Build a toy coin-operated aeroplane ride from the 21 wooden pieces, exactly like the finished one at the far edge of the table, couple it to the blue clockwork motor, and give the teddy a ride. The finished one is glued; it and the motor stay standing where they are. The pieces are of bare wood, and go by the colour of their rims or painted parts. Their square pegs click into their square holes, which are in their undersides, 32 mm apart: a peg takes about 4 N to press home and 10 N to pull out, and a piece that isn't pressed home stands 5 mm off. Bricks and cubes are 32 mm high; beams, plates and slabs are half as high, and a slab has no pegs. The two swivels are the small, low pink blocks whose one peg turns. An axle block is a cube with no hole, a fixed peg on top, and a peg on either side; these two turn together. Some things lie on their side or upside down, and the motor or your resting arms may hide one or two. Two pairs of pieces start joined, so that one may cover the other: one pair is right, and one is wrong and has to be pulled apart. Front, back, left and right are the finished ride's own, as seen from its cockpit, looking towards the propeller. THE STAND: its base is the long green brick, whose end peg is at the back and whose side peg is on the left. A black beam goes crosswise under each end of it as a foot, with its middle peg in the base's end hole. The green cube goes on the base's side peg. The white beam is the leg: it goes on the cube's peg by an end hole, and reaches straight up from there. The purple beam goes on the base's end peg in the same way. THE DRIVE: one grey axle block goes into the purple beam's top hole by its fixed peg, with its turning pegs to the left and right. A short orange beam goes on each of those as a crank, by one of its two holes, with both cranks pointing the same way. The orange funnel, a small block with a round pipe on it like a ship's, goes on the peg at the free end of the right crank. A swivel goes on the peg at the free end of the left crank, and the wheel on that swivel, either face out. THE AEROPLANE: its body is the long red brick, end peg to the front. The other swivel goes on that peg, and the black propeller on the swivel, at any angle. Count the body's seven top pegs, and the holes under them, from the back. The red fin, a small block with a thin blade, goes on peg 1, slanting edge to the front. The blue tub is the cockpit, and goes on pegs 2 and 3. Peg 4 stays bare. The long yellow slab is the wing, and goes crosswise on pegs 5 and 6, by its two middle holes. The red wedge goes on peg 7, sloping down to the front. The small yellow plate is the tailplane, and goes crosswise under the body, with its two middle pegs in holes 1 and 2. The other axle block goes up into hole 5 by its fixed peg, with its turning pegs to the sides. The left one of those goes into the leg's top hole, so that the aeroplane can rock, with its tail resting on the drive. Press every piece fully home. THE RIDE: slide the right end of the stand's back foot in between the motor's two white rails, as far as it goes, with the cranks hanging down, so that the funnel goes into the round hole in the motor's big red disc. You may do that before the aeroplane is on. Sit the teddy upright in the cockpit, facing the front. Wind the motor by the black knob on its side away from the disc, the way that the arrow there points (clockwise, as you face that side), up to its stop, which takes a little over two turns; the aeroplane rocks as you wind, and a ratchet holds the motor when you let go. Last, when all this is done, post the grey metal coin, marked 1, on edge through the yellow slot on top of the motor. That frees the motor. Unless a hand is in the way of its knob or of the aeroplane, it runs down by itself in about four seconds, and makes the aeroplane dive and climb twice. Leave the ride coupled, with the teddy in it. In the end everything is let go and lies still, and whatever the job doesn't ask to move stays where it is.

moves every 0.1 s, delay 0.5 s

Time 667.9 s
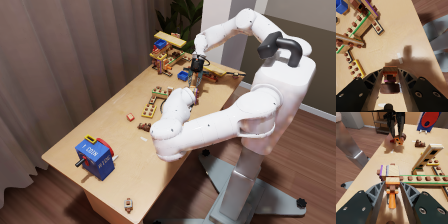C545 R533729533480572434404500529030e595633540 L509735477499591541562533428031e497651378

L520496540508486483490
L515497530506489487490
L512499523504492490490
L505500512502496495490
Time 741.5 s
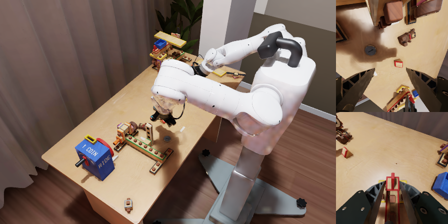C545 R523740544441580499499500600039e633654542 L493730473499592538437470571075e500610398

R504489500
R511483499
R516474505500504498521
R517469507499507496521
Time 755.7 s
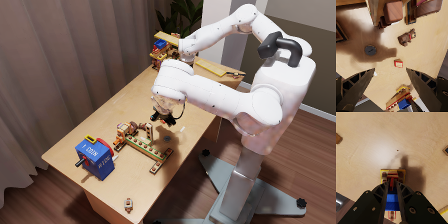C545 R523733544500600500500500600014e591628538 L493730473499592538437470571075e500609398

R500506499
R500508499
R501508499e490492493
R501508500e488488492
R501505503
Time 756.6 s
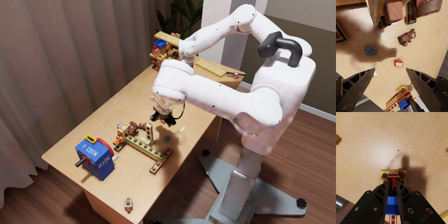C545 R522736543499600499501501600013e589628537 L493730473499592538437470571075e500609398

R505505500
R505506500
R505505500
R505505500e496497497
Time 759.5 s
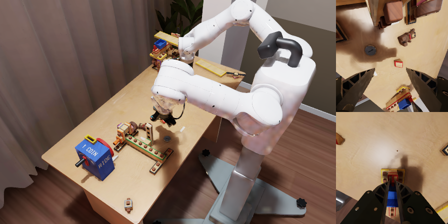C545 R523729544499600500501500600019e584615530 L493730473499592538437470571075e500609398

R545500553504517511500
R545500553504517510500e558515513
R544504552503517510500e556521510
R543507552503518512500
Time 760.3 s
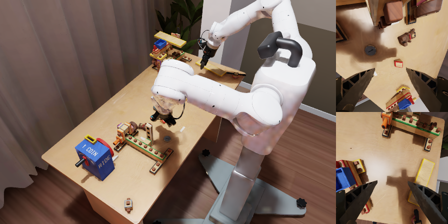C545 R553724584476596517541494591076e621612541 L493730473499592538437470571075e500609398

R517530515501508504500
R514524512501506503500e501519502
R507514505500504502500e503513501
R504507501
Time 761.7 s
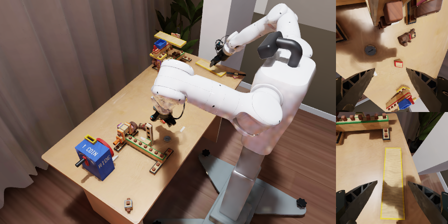C545 R574742610464587535571500571076e634630544 L493730473499592538437470571075e500609398

R497507501
R498504499
R498501499500499500460
R498500500500499500460
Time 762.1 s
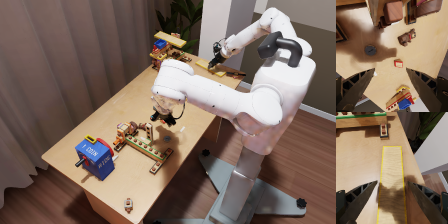C545 R572749614464586536571501570076e626635545 L493730473499592538437470571075e500609398

R499500500500500500460
R499500499500500500460
R499500499500500500460
R499500500500500500460
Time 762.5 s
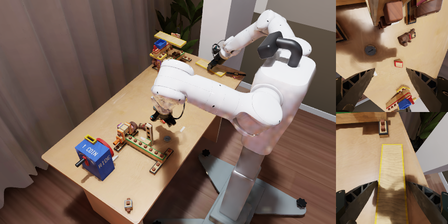C545 R571752614465587536571500570069e623637546 L493730473499592538437470571075e500609398

hold
hold
hold
hold
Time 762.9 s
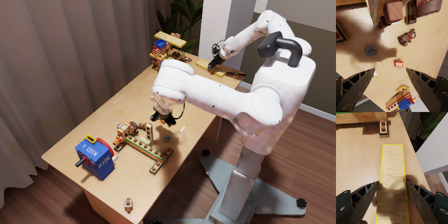C545 R571752614465586536571500570063e624637545 L493730473499592538437470571075e500609398

R500489499
R499477499
R497465489500506502490
R496460478500512503490
R491469458499514504490
R488479448499515504490e540500491
R488492439498514504490e530509493
R487496440498514505490
R489499439498514503490
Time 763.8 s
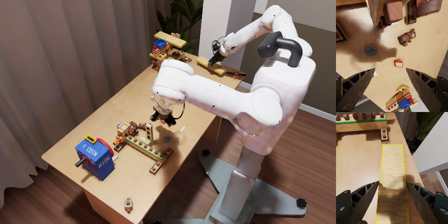C545 R571743611467587538575499566063e630632545 L493730473499592538437470571075e500609398

R491500440498514502490
R491501439498513502490
R491501439498513502490e477504506
R490502438498513501490e469506507
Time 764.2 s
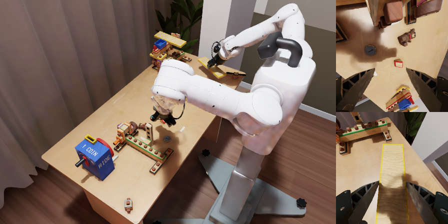C545 R568736592473585545588503548063e642630542 L493730473499592538437470571075e500609398

R490503438498513501490
R491503444498511501490
R493503451499509501490
R494502464499506500490
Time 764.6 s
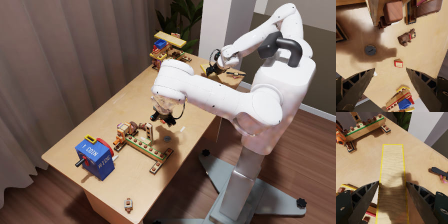C545 R565735572480585548596507529063e640630543 L493730473499592538437470571075e500609398

R495502471499504500490e481513500
R497500485e493511500
R500502492
hold
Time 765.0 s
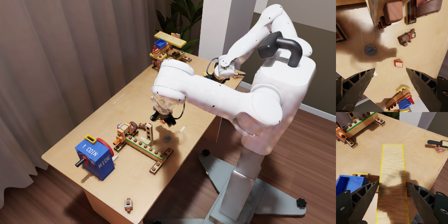C545 R562735548489585551599510505063e625632545 L493730473499592538437470571075e500609398

hold
hold
R500503511
R500507522500500499490
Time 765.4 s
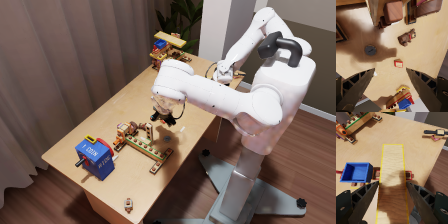C545 R560736538491586551599510500063e618636545 L493730473499592538437470571075e500609398

R501507519
R501506508
R500504501e503508500
R500502501e503507500
hold
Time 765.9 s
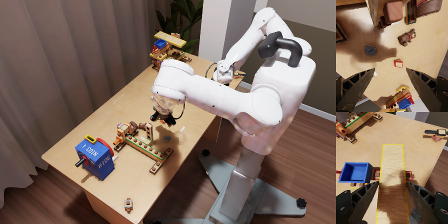C545 R560737540491586550600510501063e618636545 L493730473499592538437470571075e500609398

hold
hold
hold
hold
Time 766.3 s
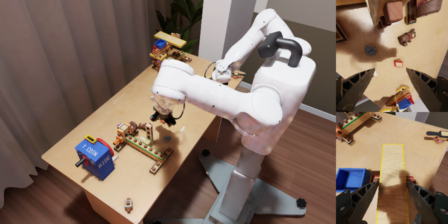C545 R560738544492586551600510500063e620637545 L493730473499592538437470571075e500609398

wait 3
R500501500501501500490
R500502500
R500502500
R500502500e505506500
R499502500e505507500
R501504500
R500503500
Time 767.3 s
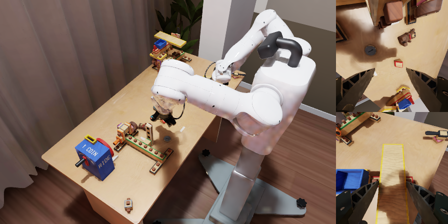C545 R560739544493586551600509499063e620638545 L493730473499592538437470571075e500609398

R500503500
R500504500
R499503500
hold
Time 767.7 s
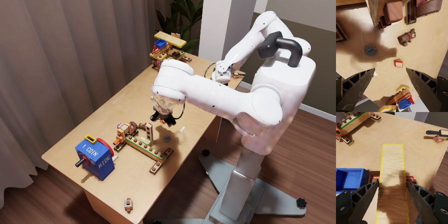C545 R560740544492585551600509499063e621640545 L493730473499592538437470571075e500609398

hold
hold
R500502500
R500503500
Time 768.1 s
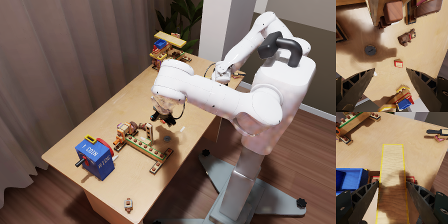C545 R560741544493585551600509499063e621641545 L493730473499592538437470571075e500609398

R500504500
R500505500
R500506499
R500506499e504509499
R501504499e505508500
R502504499
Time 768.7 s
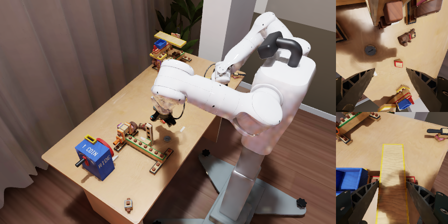C545 R560741544493585551600509499063e620641545 L493730473499592538437470571075e500609398

R501503499
R501503499
R502503499
R502503499
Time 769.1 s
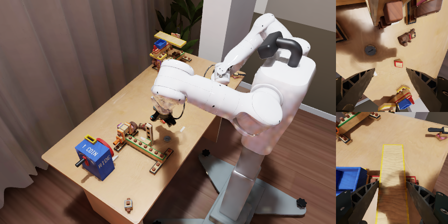C545 R560742544492585552600510499063e620643545 L493730473499592538437470571075e500609398

R501503499
R501503499
R502503499
R502503499
R501503499
R501503499
R502503499
R501502500
R499500500500500500490
R499500500500500500514
R500500500500500500509
R500501500500500500507
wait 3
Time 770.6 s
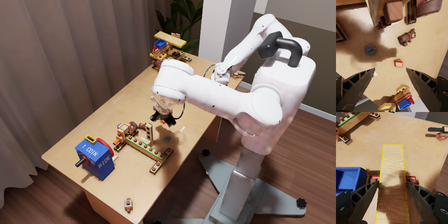C545 R559742544492585552599510498063e621644545 L493730473499592538437470571075e500609398

R501491494 L493492505
R502482488 L485484511
R491478477501496501478 L477475518
R480480470503492501478 L474473520
R464491462505486500487 L476475518
R453500458506482500500e443509488 L480479515
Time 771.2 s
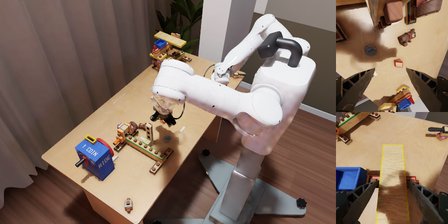C545 R559742544493585552600510498071e620643545 L493730473499593538437470572075e500609398

R449507457506480500500e441513482 L485484511
R450510455505481500500 L487486510
R449509457506481500500 L493492506
R450509457506482499500 L497496503
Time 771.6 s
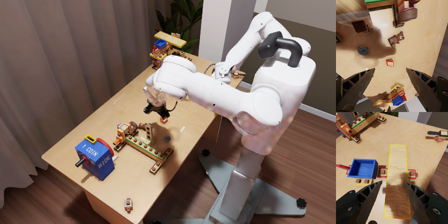C545 R554735535488584553599510505051e613641544 L484722478500593537437471572075e501607399

R450509458506482499500
R449509457506482500500
R450508458505482501500
R451508458505482501500
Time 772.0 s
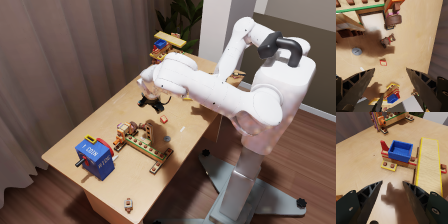C545 R537736521476580555595510528050e593644539 L479716482499593537437471572075e502606400

R460507466505486500500
R467506471504489500500
R476504479503491500500
R481503484502493501500
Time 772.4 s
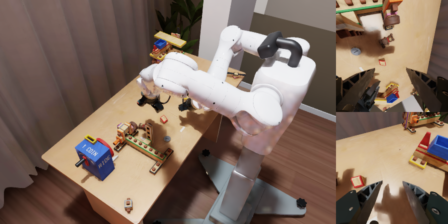C545 R514740503461575554583504555050e574649525 L478715482499593538437470571075e502606401

R490502492501497501500
R497501497e495496495
Re497495497
R499498501
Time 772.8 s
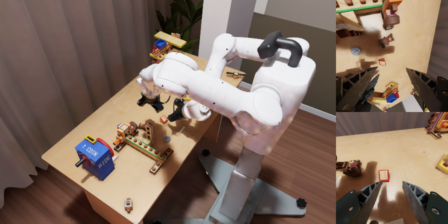C545 R499743490451572550571501570050e565653514 L478715482499593538437470571075e502606401

hold
hold
hold
hold
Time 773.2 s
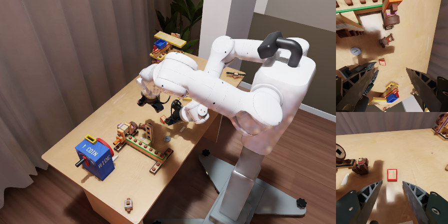C545 R495744487449571548569501573050e563653511 L478715482499593538437470571075e502606401

R494508506500499499500
R488515510
R489518513
R491517511
R494513507
R495510505
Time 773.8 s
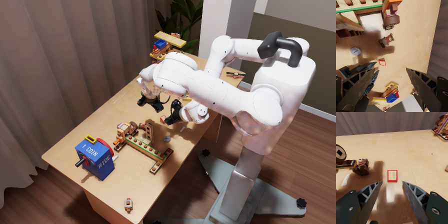C545 R495744487448570548568500573050e563652511 L478715482499593538437470571075e502606401

R498506502
R500503501
R500502499500500500460
R500502499500500500460
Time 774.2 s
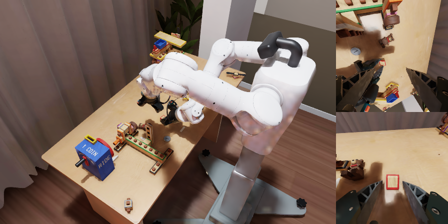C545 R490749492448571548568500574050e563656510 L478715482499593538437470571075e502606401

R500501499500500500464
R500501499500500500470
R500501500500500500470
R501501500500500500470
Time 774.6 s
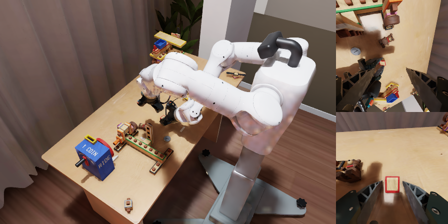C545 R489751493448571548568500573050e564657510 L478715482499593538437470571075e502606401

hold
hold
hold
hold
